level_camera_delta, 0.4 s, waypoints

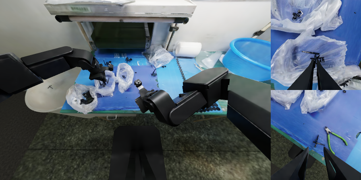R 37 395 156, -25 90 37, 82 0 57, 41. L -207 407 306, 17 98 2, 11 0 -99, 8. Base. Camera 469, 0 87 49, 100 0 0

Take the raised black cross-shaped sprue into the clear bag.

R505507509501510501501 L500499501500500500512 B500500500
